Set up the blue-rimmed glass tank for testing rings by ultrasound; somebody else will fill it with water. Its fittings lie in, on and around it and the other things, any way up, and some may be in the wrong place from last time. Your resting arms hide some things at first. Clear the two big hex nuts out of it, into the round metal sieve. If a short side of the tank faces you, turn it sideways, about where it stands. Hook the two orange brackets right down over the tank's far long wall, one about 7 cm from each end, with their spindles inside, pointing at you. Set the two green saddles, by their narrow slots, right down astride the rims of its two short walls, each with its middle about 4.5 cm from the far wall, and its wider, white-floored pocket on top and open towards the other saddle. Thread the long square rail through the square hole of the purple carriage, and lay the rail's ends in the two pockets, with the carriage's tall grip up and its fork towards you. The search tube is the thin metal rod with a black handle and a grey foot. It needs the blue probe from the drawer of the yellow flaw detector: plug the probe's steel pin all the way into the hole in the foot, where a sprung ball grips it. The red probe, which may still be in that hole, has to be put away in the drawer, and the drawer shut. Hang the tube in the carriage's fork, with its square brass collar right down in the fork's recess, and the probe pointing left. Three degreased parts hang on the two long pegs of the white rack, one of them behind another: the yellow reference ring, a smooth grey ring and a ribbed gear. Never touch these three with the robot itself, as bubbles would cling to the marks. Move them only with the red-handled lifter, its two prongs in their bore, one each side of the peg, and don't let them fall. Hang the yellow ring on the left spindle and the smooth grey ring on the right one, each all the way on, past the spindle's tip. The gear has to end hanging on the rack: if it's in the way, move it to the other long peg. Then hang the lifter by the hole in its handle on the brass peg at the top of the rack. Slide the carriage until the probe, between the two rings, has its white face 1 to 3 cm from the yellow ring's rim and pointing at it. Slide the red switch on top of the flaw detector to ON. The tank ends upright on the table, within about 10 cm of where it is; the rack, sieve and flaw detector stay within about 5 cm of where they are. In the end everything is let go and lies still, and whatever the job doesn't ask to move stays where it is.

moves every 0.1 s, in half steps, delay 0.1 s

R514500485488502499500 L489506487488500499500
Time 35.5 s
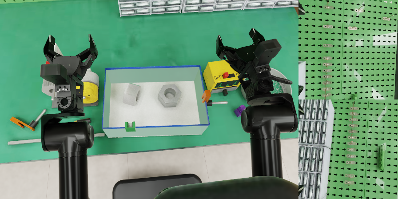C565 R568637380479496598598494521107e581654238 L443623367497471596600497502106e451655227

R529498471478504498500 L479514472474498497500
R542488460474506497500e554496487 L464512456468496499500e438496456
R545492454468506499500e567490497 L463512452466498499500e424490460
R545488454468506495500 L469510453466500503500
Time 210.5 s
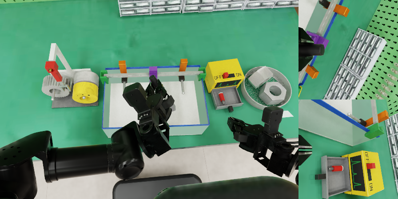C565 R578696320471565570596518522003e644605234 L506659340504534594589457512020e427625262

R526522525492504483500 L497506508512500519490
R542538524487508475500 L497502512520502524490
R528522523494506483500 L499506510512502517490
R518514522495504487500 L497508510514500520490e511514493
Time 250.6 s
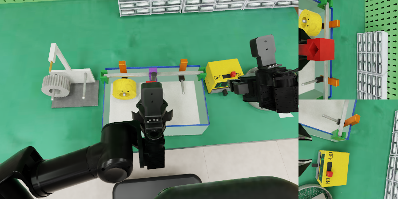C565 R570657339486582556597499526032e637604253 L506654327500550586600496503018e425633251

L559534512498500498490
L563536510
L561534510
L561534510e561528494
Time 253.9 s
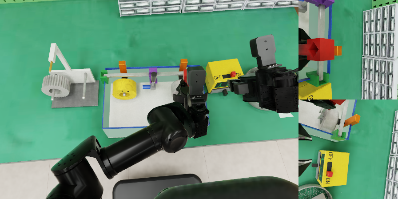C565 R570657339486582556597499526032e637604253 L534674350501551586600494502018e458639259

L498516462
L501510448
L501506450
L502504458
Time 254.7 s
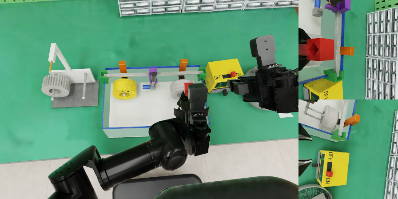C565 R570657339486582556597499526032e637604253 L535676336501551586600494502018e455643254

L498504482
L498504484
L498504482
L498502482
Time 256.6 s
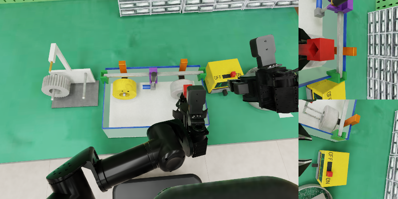C565 R570657339486582556597499526032e637604253 L534677340502552586600494501018e455642255

L498494560
L499494546
L498494536
L502486518
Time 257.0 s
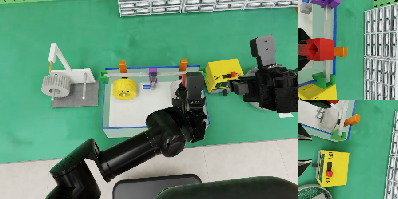C565 R570657339486582556597499526032e637604253 L534677349502551586600495501018e457640259

L501476508
L504472504e490484517
L501472506e490482519
L499482512
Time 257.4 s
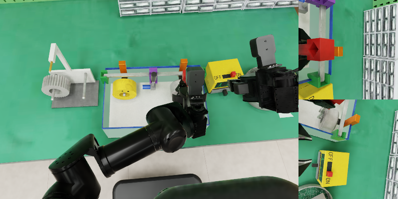C565 R570657339486582556597499526032e637604253 L534672350502552585600494502018e457638261

L501494514
L501508510
L504514504
L504518500
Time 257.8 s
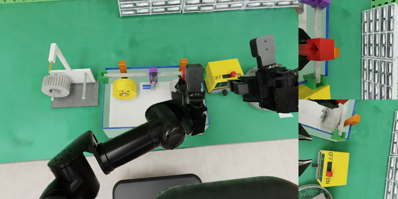C565 R570657339486582556597499526032e637604253 L533673352502551586600494501018e457637262

L502522496
L505516472
L505508450e481508488
L506504444e477508488
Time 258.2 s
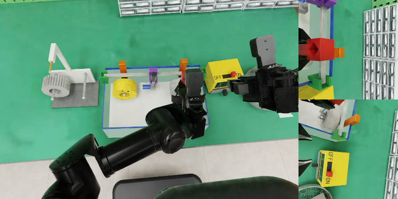C565 R570657339486582556597499526032e637604253 L534676347501551586600494502018e457638260

L503502452
L504500460
L503502474
L502500478
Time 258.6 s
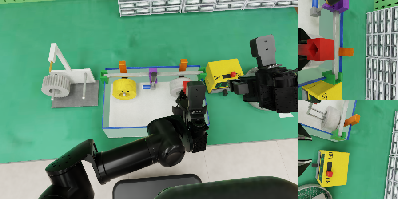C565 R570657339486582556597499526032e637604253 L534676339502551586600494501018e454640258

L500500480
L502500480
L502500484
L501500486
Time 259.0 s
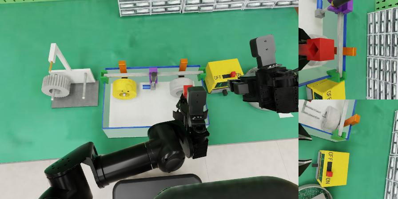C565 R570657339486582556597499526032e637604253 L534676335502551586600494501018e453641257

L499502486
L500502484
L501500488
L502500496
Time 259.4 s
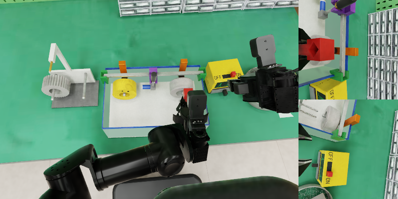C565 R570657339486582556597499526032e637604253 L534676333502552586600494501018e452642256

hold
Le499506492
Le499506492
hold
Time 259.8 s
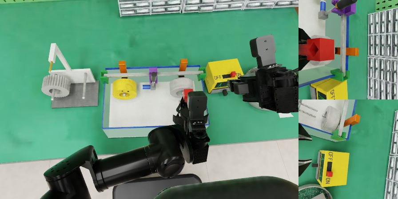C565 R570657339486582556597499526032e637604253 L534677333501552586600495502018e452642255

L502498500
hold
hold
hold
hold
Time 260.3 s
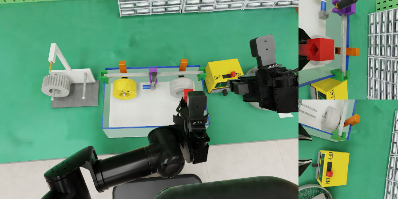C565 R570657339486582556597499526032e637604253 L534676333502552586600494501018e451642255

hold
L474486497498502500490
L446474495
L441474502498498500490
L444474500
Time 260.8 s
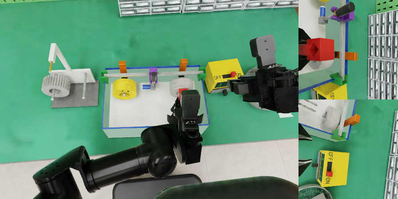C565 R570657339486582556597499526032e637604253 L527673332503553585600494501018e444641254

L438470498496498500490
L428468499e444492480
L454476501e466498480
L452482497496498500490
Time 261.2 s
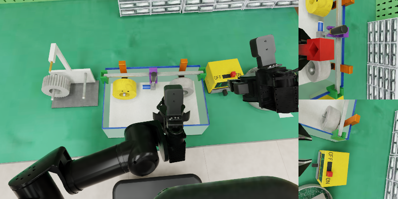C565 R570657339486582556597499526032e637604253 L516667331502555584600494502018e434638252

L442476494
L428466501498498502490
L452478501
L452476501498498502490e468490483
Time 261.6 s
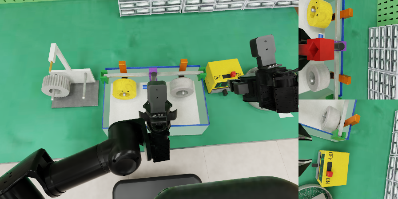C565 R570657339486582556597499526032e637604253 L505663330502557582600494502018e425635249

L440474496e458484478
L426468498496498500490
L450480499
L449480503
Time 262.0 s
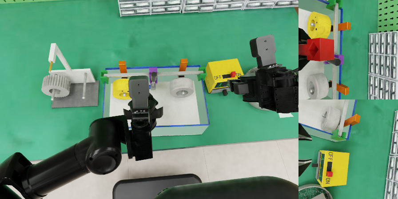C565 R570657339486582556597499526032e637604253 L494658329502560580600494502018e417631246

L440480498498498502490
L424478500
L449482503
L447488505
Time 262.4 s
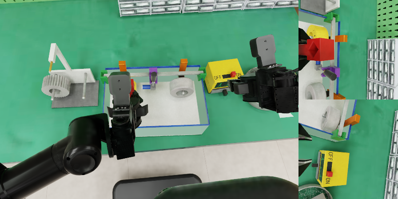C565 R570657339486582556597499526032e637604253 L483654329501560580600495503018e408625242

L437490504
L419488506
L447492503
L447498505
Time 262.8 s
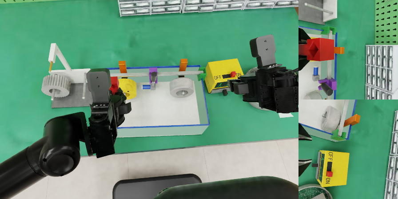C565 R570657339486582556597499526032e637604253 L471652330501560580600495503018e401618236

L437502506
L417500510500496504490
L443502506
L445506508502496502490
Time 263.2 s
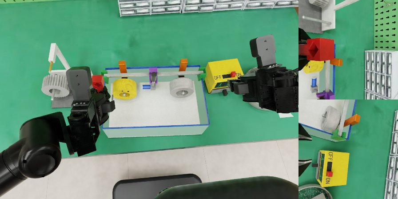C565 R570657339486582556597499526032e637604253 L460652331500560580600496503018e395611230

L436512514504498502490
L418516516504496504490
L445512508
L443514510502498502490
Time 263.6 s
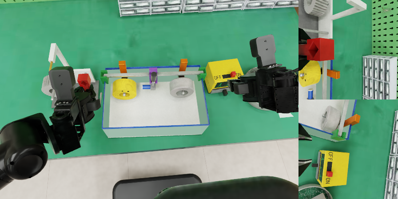C565 R570657339486582556597499526032e637604253 L449655333500559581600496503018e392606225

L436518516506500503490
L418522516506496505490e491488473
L447518507
L445518508502496502490
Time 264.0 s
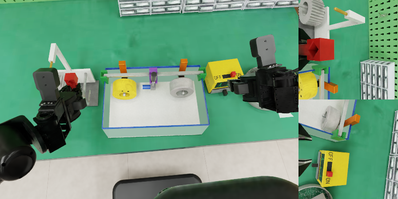C565 R570657339486582556597499526032e637604253 L438658336499556583600497503018e390604222

L442516514
L436518512504496504490
L449514511
L465514505
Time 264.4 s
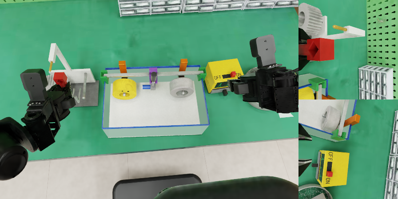C565 R570657339486582556597499526032e637604253 L428660339499553585600498503018e390602220

L470510503
L472508503502500502490
L472508503
L476510502
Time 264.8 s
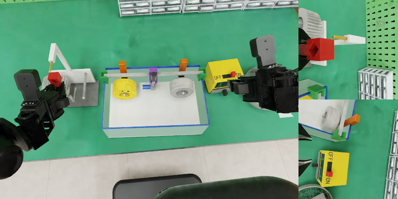C565 R570657339486582556597499526032e637604253 L424662340499552585600498503018e390602219

L480508502
L480506502502498500490
L480506502
L478508500
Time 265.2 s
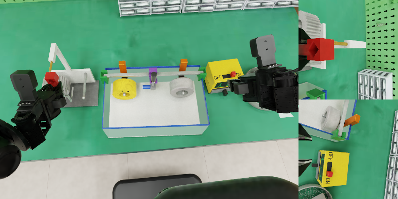C565 R570657339486582556597499526032e637604253 L421662341499551586600498503018e389602219

L484506500
L490504499
L494502499
L496502500
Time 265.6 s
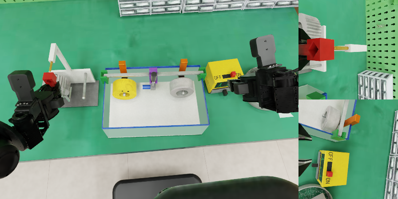C565 R570657339486582556597499526032e637604253 L420663341498552586600498503018e389602219

L496502500
L496502500
L496502500
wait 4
L497498508502500502490
L498496516
L502496522
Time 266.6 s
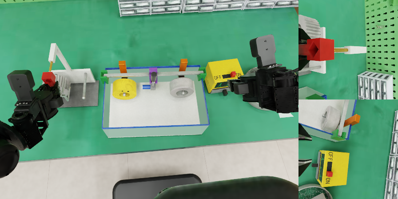C565 R570657339486582556597499526032e637604253 L419663342497551586600499503018e390603220

L501496528
L499494532
L501494528
L502494520
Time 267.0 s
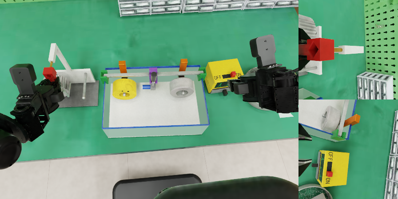C565 R570657339486582556597499526032e637604253 L419663348497551586600500503018e391606223

L502496516
L500498516
L500498518
L500496516
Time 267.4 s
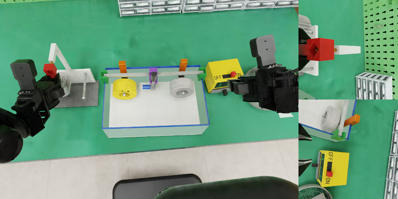C565 R570657339486582556597499526032e637604253 L419663350497551586600500503018e392607225

L503500512
L503506508
L504506504
L502504500
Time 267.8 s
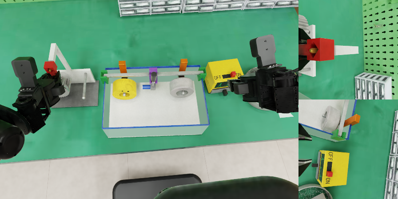C565 R570657339486582556597499526032e637604253 L418663352497551586600500504018e393609226

hold
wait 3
L502500500500498498522
L502500500500498500522
L504500500500500500519
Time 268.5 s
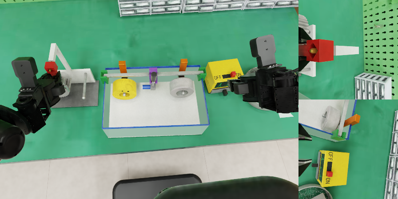C565 R570657339486582556597499526032e637604253 L418664352497551586600499504034e393609226

L504500500500500500506
hold
hold
hold
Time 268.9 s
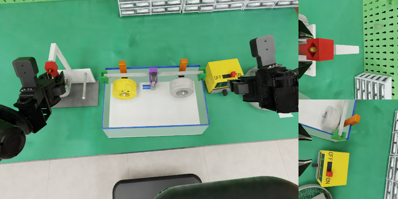C565 R570657339486582556597499526032e637604253 L419664352497551586600499504039e392608225

L501484472
L502466442
L499462436
L502472444
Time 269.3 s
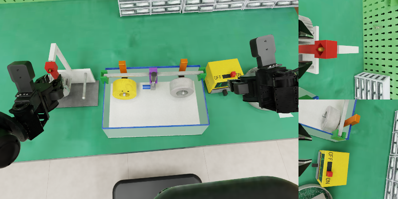C565 R570657339486582556597499526032e637604253 L419657342497550586600499504039e389601220

L503480454
L500484462
L498490480
L498494484
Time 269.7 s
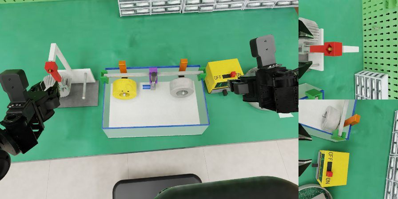C565 R570657339486582556597499526032e637604253 L420654337497551586600499504039e387593215

L500492480
L498494480
L500498482
L498498484
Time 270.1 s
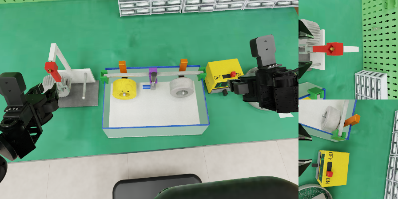C565 R570657339486582556597499526032e637604253 L420653333497550586600499504039e387589214

L498496484
L498496484
L499498486
L499500492
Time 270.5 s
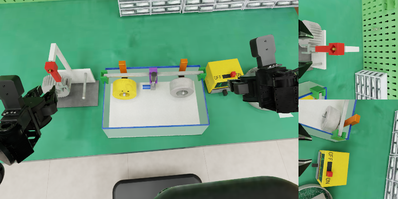C565 R570657339486582556597499526032e637604253 L420651331497550586600499504039e386587212

L496502496
L496502498
L496502498
hold
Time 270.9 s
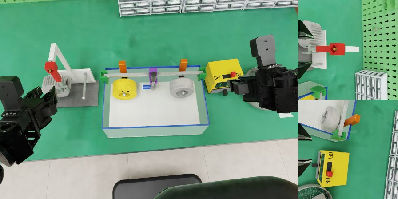C565 R570657339486582556597499526032e637604253 L420651331497550586600499504039e386586212

hold
hold
hold
hold
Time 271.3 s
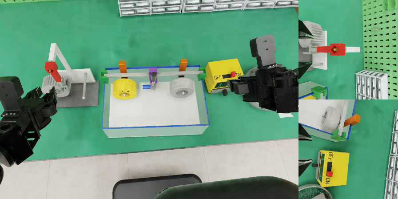C565 R570657339486582556597499526032e637604253 L420651330497551586600499504039e386586212

hold
hold
hold
hold
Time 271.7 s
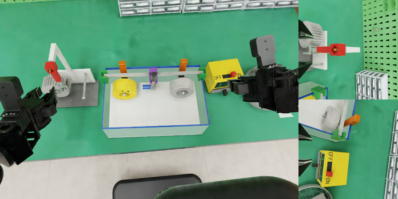C565 R570657339486582556597499526032e637604253 L420651330497551586600499504039e386586212

hold
hold
hold
hold
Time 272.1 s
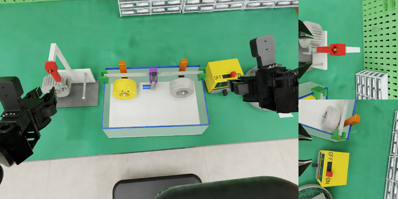C565 R570657339486582556597499526032e637604253 L420651330497551586600499504039e386586212

done
